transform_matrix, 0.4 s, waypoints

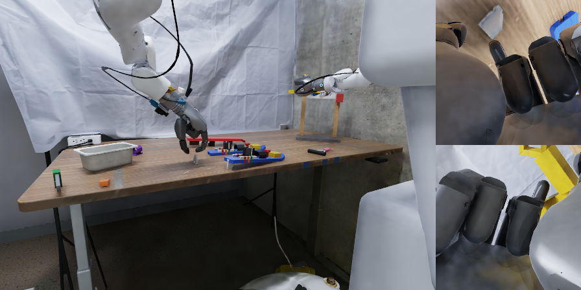R 644 -402 288, 65 -65 40, -70 -71 0, 33, tips -70 -144 220, -70 -186 221, -31 -144 124, -10 -148 122, 4 -150 111. L 421 287 53, 25 8 -96, 32 -95 0, 28, tips -51 142 226, -49 179 226, -23 143 133, -3 147 129, 11 154 117. Camera -321 512 228, 90 -39 -20, -40 -92 0
right matrix: -0.284 -0.705 0.650 0.644 0.279 -0.709 -0.647 -0.402 0.917 -0.002 0.398 0.288; gripper: 0.033; thumb: -0.070 -0.144 0.220; index: -0.070 -0.186 0.221; middle: -0.031 -0.144 0.124; ring: -0.010 -0.148 0.122; little: 0.004 -0.150 0.111
left matrix: 0.915 0.317 0.251 0.421 0.306 -0.949 0.080 0.287 0.263 0.004 -0.965 0.053; gripper: 0.028; thumb: -0.051 0.142 0.226; index: -0.049 0.179 0.226; middle: -0.023 0.143 0.133; ring: -0.003 0.147 0.129; little: 0.011 0.154 0.117

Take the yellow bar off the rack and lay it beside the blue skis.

right matrix: -0.286 -0.704 0.650 0.651 0.275 -0.711 -0.648 -0.407 0.918 -0.007 0.397 0.294; gripper: 0.034
left matrix: 0.913 0.324 0.249 0.421 0.316 -0.946 0.075 0.287 0.260 0.010 -0.966 0.053; gripper: 0.030; thumb: -0.051 0.143 0.225
